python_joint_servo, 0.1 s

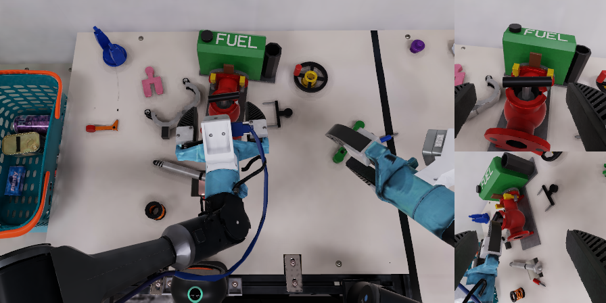R joints -22 51 -34 55 54 -6, 260 -209 198, 68 45 -58, -29 -56 -77, 87. L joints -67 109 -59 -89 -60 44, 356 1 136, 94 3 -34, 5 -100 7, 93. Camera 106 -15 709, 28 1 -96, 0 -100 -1
right.servo_j([-0.376, 0.886, -0.588, 0.958, 0.936, -0.105])
right.gripper.move(0.087)
left.servo_j([-1.164, 1.903, -1.024, -1.548, -1.051, 0.771])
left.gripper.move(0.093)

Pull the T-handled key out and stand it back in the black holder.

right.servo_j([-0.376, 0.886, -0.588, 0.958, 0.935, -0.104])
right.gripper.move(0.088)
left.servo_j([-1.117, 1.940, -1.049, -1.518, -1.007, 0.759])
left.gripper.move(0.094)
